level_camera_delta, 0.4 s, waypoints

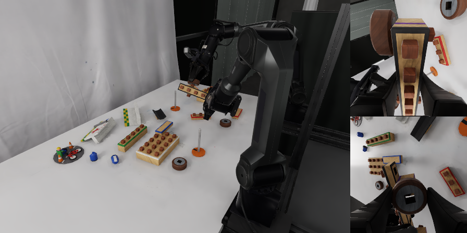R 82 295 892, -43 83 -37, 45 54 71, 51. L 150 346 811, 4 33 94, -35 89 -30, 31. Camera 497, 0 47 88, 100 0 0

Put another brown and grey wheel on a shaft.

R500505487500500501459 L500500500500500500469
